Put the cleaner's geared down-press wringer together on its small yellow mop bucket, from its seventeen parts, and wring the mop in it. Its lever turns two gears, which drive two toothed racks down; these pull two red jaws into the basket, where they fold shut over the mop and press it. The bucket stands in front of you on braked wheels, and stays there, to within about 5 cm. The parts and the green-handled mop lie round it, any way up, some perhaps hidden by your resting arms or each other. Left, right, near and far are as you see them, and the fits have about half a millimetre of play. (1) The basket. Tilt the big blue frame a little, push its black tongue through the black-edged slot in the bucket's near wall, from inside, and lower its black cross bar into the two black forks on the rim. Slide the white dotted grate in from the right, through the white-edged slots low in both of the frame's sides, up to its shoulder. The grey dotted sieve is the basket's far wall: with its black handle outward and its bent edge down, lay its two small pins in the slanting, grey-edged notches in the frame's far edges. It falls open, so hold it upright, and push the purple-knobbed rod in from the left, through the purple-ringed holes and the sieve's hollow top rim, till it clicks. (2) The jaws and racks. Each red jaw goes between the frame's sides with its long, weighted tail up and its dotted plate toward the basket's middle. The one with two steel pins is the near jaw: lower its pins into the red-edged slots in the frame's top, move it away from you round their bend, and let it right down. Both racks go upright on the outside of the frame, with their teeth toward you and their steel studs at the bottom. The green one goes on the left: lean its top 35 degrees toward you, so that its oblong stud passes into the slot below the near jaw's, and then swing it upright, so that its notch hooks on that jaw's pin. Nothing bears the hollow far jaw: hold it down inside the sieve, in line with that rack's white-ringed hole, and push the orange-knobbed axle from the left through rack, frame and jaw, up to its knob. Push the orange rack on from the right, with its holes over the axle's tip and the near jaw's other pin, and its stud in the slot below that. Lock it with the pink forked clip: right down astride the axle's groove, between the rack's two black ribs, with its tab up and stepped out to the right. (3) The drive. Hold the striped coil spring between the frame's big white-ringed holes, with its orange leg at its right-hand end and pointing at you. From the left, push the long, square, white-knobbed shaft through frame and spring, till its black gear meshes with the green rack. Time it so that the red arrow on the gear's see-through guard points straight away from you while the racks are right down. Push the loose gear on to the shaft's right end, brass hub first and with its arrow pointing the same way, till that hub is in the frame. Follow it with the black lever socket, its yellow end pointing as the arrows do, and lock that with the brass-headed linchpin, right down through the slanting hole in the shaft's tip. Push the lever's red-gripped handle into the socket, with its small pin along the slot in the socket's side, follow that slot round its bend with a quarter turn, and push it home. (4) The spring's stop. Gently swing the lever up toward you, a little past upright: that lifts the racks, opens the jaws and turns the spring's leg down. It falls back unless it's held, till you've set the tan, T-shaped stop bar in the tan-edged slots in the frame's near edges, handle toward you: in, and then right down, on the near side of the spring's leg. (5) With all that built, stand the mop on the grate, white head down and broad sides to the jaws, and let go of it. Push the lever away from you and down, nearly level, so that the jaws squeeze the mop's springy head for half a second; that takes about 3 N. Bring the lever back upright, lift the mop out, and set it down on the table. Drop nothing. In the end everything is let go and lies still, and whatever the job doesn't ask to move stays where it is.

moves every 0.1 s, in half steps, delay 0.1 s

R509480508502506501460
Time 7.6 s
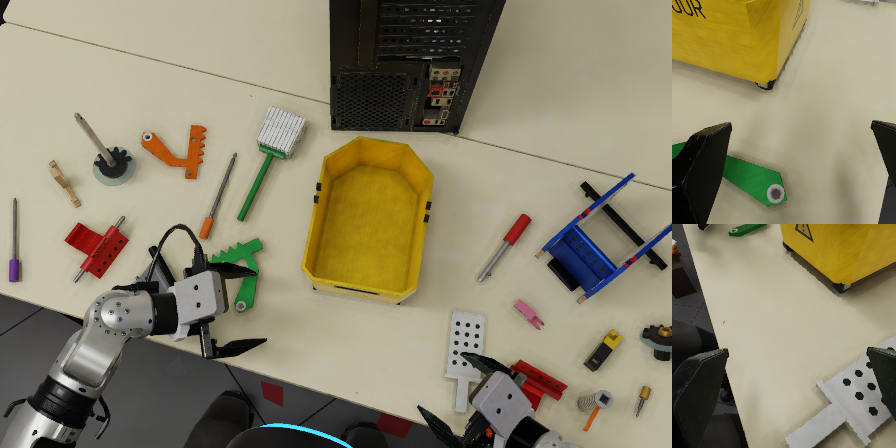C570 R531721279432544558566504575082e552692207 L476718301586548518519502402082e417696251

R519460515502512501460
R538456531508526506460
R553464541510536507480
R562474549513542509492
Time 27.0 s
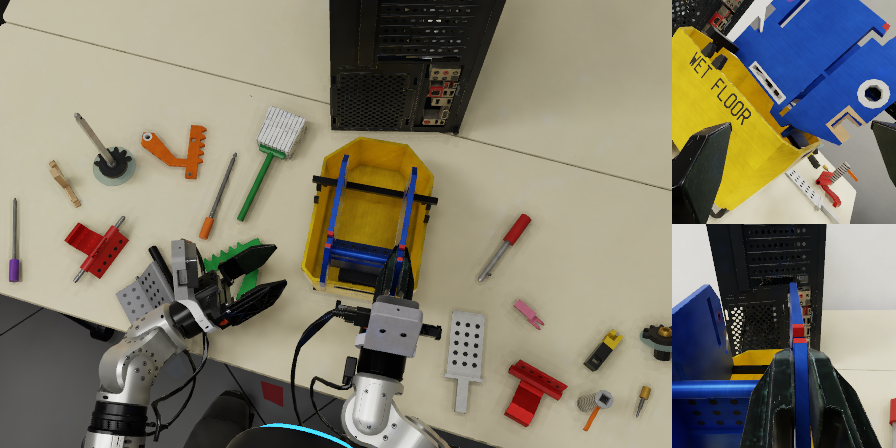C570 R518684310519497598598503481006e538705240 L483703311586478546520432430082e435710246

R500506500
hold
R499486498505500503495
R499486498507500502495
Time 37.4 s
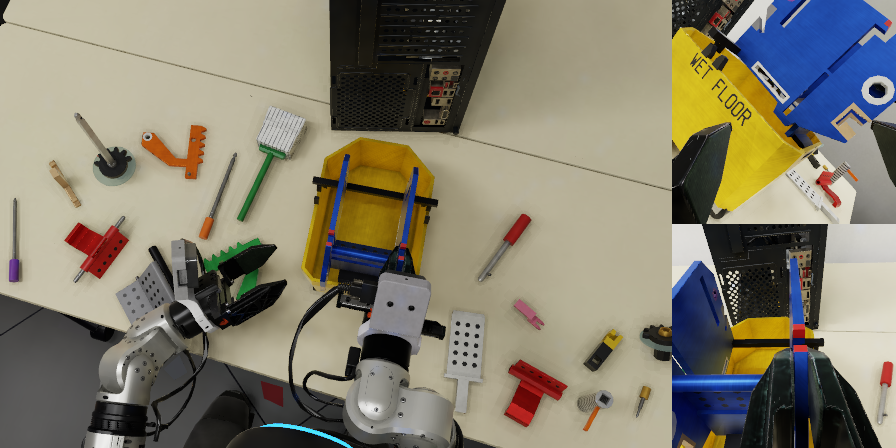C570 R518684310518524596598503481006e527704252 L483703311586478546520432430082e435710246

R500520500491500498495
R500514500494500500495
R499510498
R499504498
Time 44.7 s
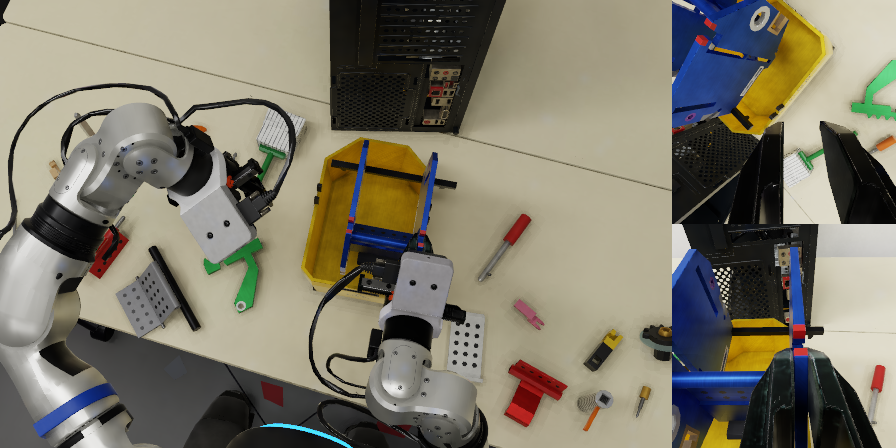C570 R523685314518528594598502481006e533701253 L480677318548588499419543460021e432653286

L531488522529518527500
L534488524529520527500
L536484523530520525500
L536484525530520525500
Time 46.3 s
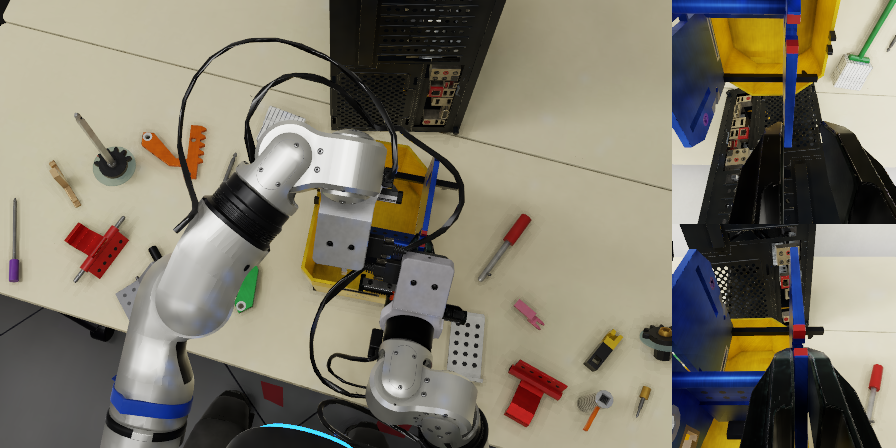C570 R523685313518528594598502480006e533701253 L504674326505594534401499517021e470642287

L505500509
L504498505
L503496503e509494493
L503496503
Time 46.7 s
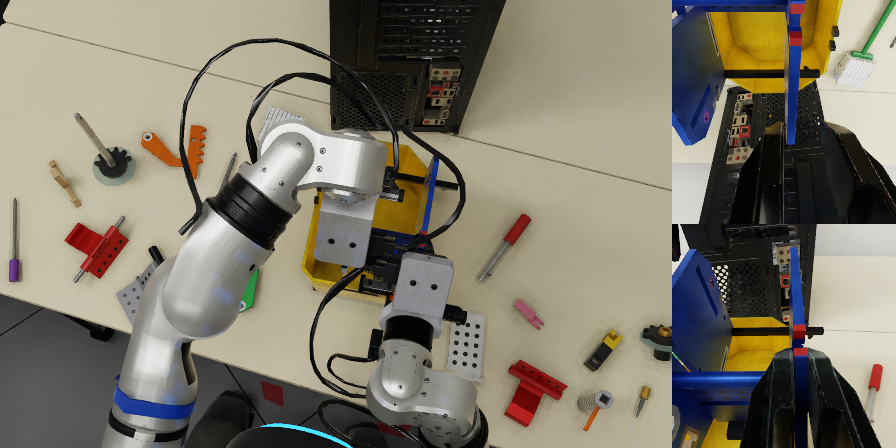C570 R523685313518528594598501481006e533701253 L504675327505593535401499517021e471643287

L504496501
L506494500
L506494500
L504494501
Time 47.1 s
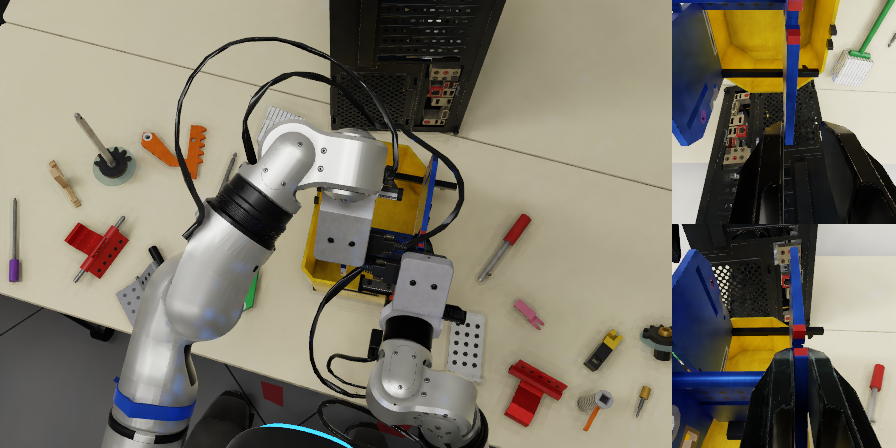C570 R523685314518528594598502481006e533701253 L504675328505593536401499517021e471642287

L504496501
L504496499
L504498499
L504498499
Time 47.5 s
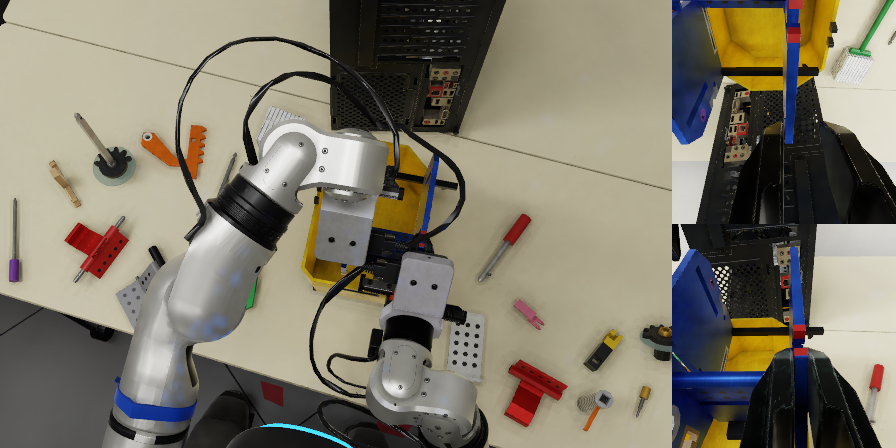C570 R523685314518528594598502481006e533701253 L504674328505593536401498517021e471642287

hold
hold
hold
hold
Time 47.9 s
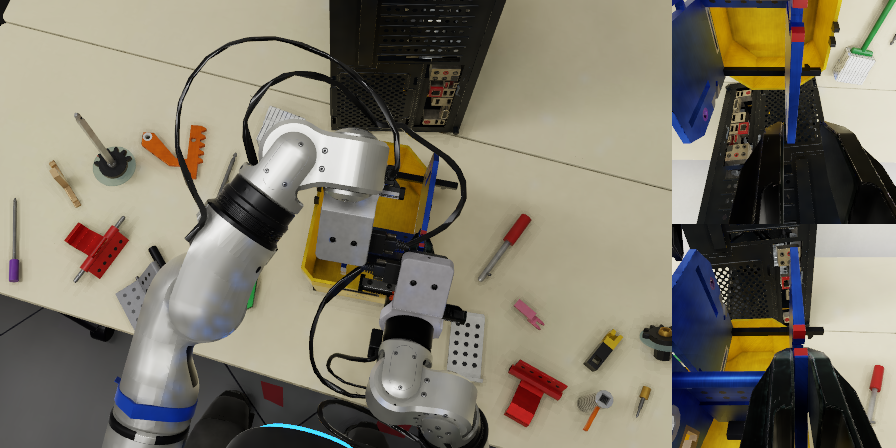C570 R523685314518528594598502481006e533701253 L504674328505593536401499517021e471642286

L499504502502502501508
L496508507502502501508
L498516513507502502500
L497524518511500503500
L497532518511498503500
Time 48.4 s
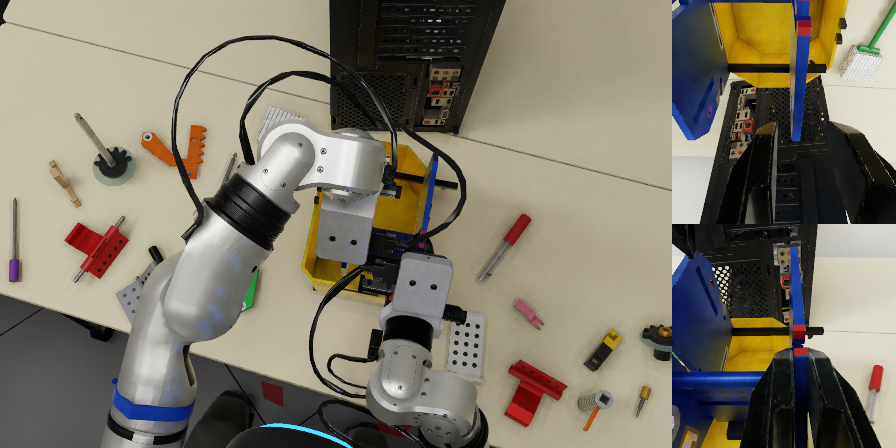C570 R523685313518528594598501481006e533701253 L505675329508592538402501518028e470642287

L500530515511500503500
R501506498 L493514519511496501500
R503508497 L488508522509494502500
R503506497 L491508519505494503500
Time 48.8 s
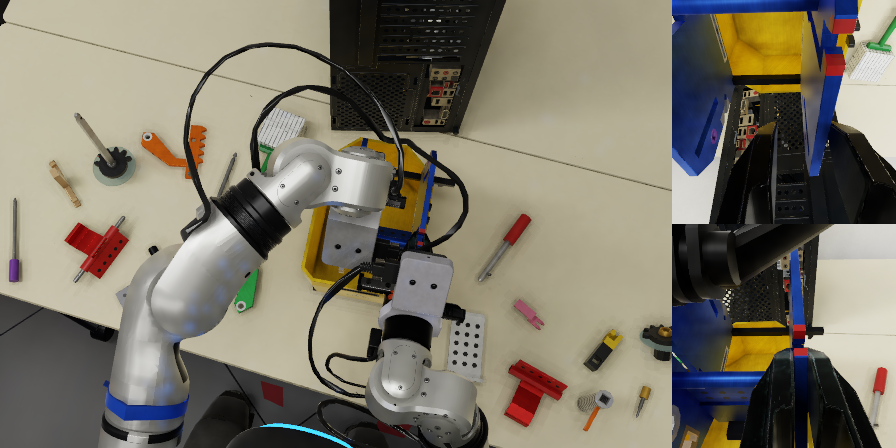C570 R523684314517527595598503481006e533701254 L507680329509591541402500520028e468641287

R502504499 L490506517505494503500
L492506517504494501500
L488506518504494501500
L488508518504494501500
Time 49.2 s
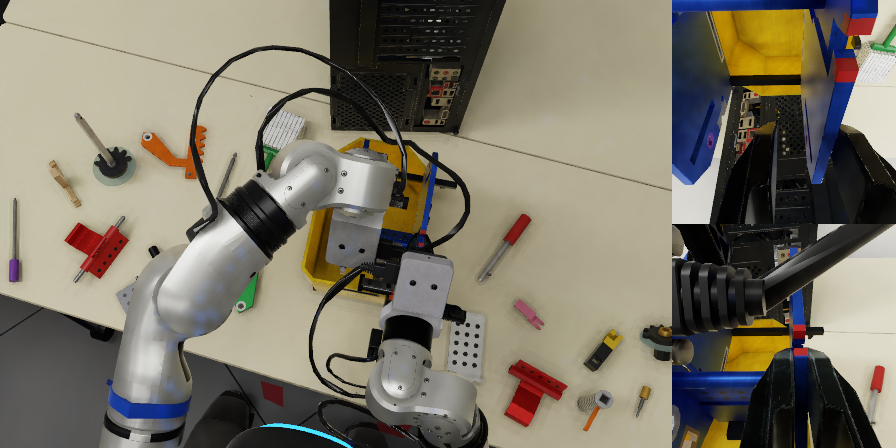C570 R523684314518528594598502481006e533701253 L508683330508591541402500520028e469642288

L490502515504496501500
L489498513505496503500
L489496512505496503500
L489496512505496503500
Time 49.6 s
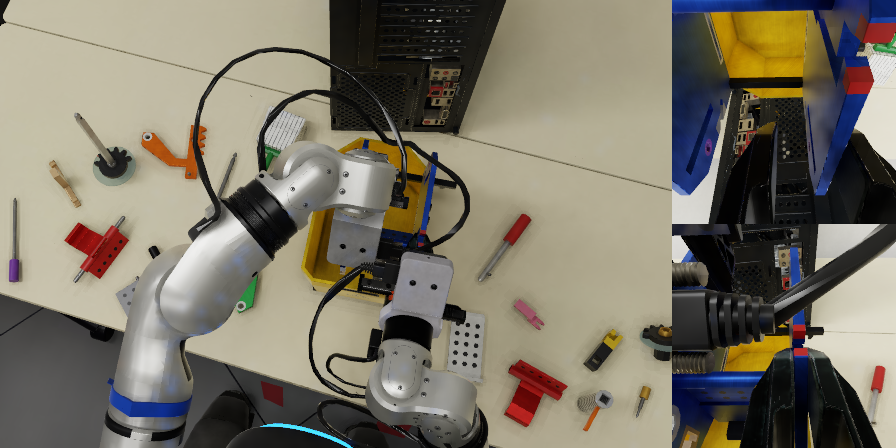C570 R523684314518528594598502481006e533701253 L508684331508591542402500520028e469643288

L487494512504496501472
L487494514504494501472
R496502499 L493494510502496499486
R494500500 L494492508502496499495
